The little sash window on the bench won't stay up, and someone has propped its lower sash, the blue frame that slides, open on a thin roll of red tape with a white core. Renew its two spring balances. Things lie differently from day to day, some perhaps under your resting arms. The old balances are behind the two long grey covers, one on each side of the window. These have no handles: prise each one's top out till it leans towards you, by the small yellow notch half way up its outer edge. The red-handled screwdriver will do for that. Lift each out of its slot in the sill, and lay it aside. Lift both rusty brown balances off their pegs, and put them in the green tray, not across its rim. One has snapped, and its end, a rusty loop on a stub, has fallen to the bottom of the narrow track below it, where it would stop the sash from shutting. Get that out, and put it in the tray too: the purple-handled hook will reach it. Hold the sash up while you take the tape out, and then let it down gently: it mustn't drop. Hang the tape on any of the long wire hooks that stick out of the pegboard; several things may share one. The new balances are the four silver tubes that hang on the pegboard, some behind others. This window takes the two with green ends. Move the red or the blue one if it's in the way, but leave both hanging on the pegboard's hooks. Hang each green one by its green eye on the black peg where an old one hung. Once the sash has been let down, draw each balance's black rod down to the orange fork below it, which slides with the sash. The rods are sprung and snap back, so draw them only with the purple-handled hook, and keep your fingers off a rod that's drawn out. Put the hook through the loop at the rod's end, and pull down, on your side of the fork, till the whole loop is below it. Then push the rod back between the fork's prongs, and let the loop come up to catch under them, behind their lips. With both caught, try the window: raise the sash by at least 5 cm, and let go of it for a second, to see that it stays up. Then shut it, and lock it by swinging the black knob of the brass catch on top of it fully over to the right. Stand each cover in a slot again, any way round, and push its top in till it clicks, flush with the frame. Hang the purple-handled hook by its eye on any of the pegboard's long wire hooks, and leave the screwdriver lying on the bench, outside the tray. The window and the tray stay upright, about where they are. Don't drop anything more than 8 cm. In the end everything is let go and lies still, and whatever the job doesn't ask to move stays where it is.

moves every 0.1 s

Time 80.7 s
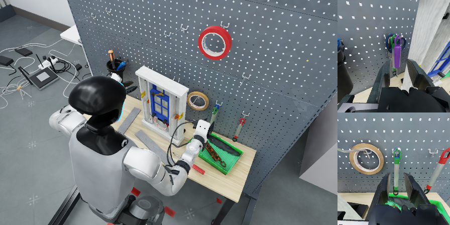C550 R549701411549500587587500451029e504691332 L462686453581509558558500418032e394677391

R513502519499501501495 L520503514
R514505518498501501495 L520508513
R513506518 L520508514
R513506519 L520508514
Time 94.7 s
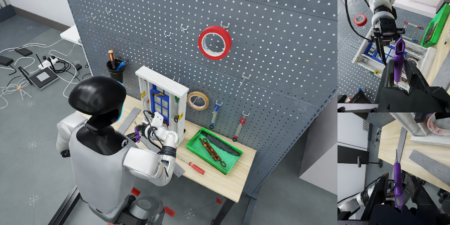C550 R467713404443560555568573491036e496693341 L468714398589468533539590481021e401693370

R491514509499495494500
R491513507499496495500
R493511505499497496500
R494509504499499497500
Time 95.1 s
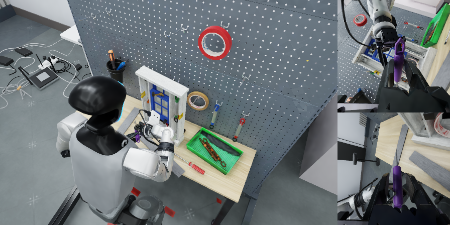C550 R464716407443563553572569493034e496692344 L468714398589468533539590481021e401693370

R495508504
R494507505e502498502
R495507505e503498503
R495507504
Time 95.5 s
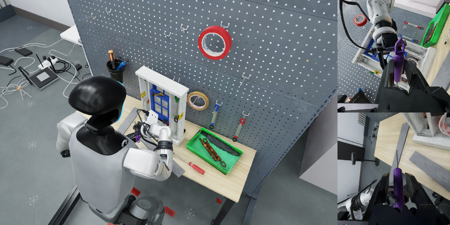C550 R462718409444564552572569493034e496691345 L468714398589468533539590481021e401693370

R498505502
R499504501
R500502500500499499466
R500501500501499500466
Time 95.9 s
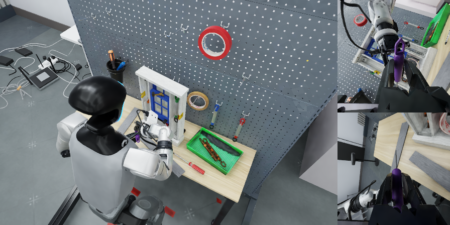C550 R462719409444564552572569493020e496691346 L468714398589468533540590481021e401693370

R499501500500499500480
R499500500500500500482
R499500500500500500482
R499500500500500500482
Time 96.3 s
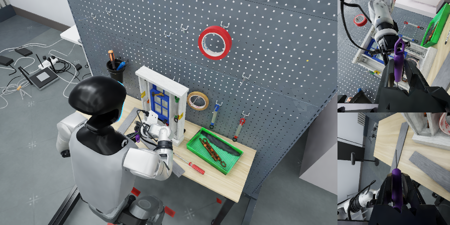C550 R462719409444564552572569493019e496691346 L468714398589468533539590481021e401693370

hold
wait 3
L500500499500500500516
L500500499500500500516
L500500499500500500514
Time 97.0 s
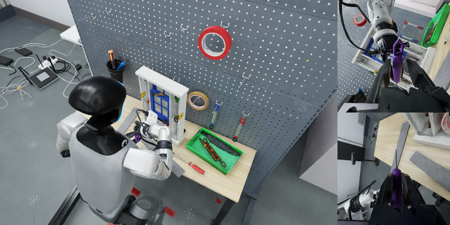C550 R462719409444564552572569494019e496691346 L468714398589468533539590481034e401693370

hold
hold
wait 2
L486504498
L471508496498499500500
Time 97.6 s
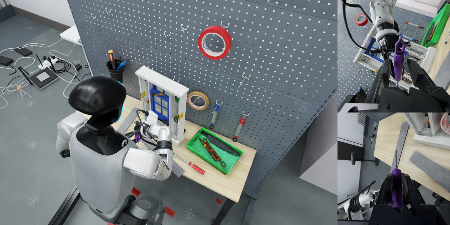C550 R462719409444564552572569493019e496691346 L467714397588467534540590481035e401693370

L467512495
R501504503502503496490 L473506511493497501500
R502507506503505491490 L480500526490494501500
R503509508504507489490 L482496535487492501500
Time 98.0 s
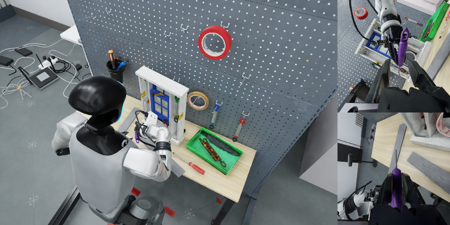C550 R463721410449566555576565492019e495692345 L456716400588472539539589475035e397690371

R502508509504507488490 L486494540486491500500
R503509508504508488490 L487493543485491499500
R503508508504507489490 L489493541487491499500
R504508507504507488490 L492491542487491498500
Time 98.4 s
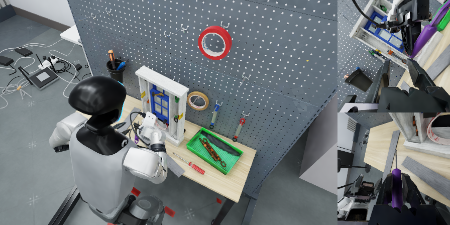C550 R464724412463570561583555487019e492693343 L453715413584480551542583464035e395688374

R504508508504508487490 L495491544486491497500
R502507507504507488490 L496491542488492497500
R503506507505507488490 L499490542487492496496
R504507506505507487490 L502491544486492496500
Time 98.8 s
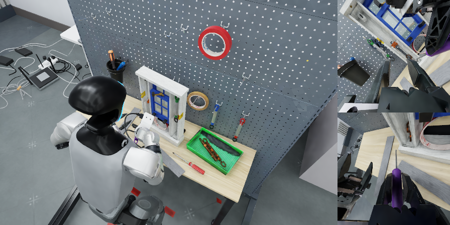C550 R465727414478571567588544482019e488694342 L453713425579487559547575454034e396688377

R503507505504507489490 L503490542487492495500
R504507505504508488490 L504488542487493494500
R505508505505509486490 L506486543485493494500
R504506504504507488490 L505486536488495494500
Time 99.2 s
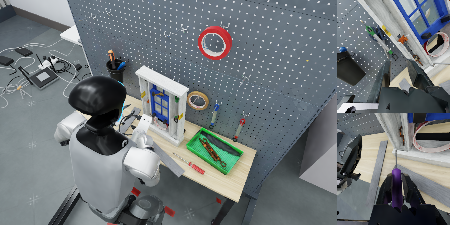C550 R466729415492570571591534476019e485694341 L456711436576493565553565446032e398688381

R502502503503503492490e496500500 L500490523493496496500e504501504
R504503504504505491490 L501487523492498495500
R503502504503504493490e498499502 L500487519494498495500e502499505
R506503506505506489490 L503482526490499493500
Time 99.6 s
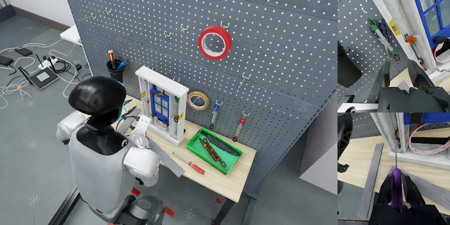C550 R468731416504568574592526471019e483695341 L458709443574497567557555439032e399688383

R503501504503503492490 L503478527487502491500
R502500503503502494490 L503472530484503488500
R499498502502500497490 L501471526483505486500
R498497502 L501470523484506486500
